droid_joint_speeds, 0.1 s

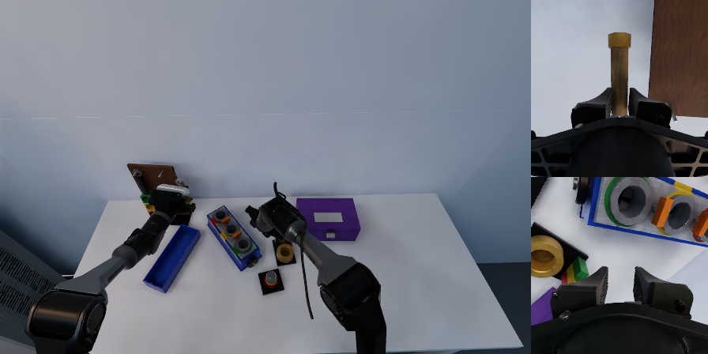R joints 32 114 -95 -2 55 72, 409 -53 146, 34 15 -93, 57 75 33, 25. L joints -8 99 -56 11 -28 -11, 499 200 241, 95 -23 -20, 23 97 -1, 20. Camera -60 -53 916, 67 -2 -74, -3 -100 0

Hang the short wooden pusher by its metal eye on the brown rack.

[0.25, 0.53, -0.67, 0.11, 0.11, 0.69, 0.76, 0.37, -0.01, -0.14, 0.24, 0.18, -0.18, 0.92]
